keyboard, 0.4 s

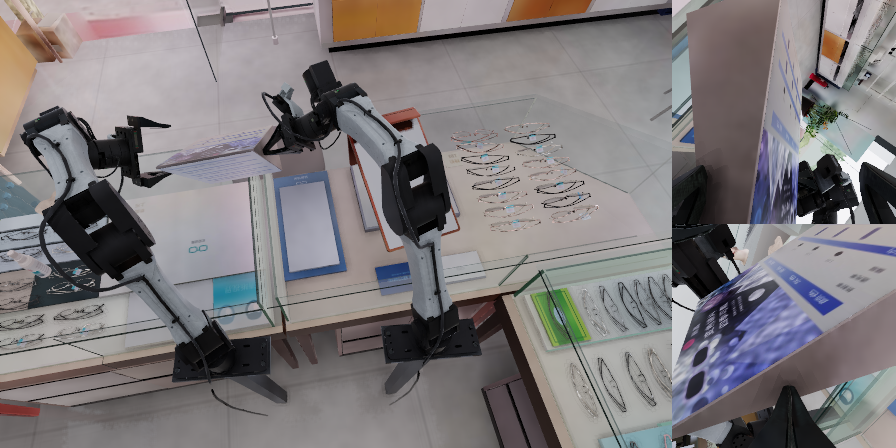R -166 663 562, -88 45 -15, 34 82 47, 0. L -393 658 561, 66 54 53, 4 -73 68, 98. Camera 1090, -2 87 49, 100 2 0

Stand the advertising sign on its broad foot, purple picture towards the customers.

R> a2 w31 k9 e7 l2 L> a17 f7 w31 k9 q9 l10
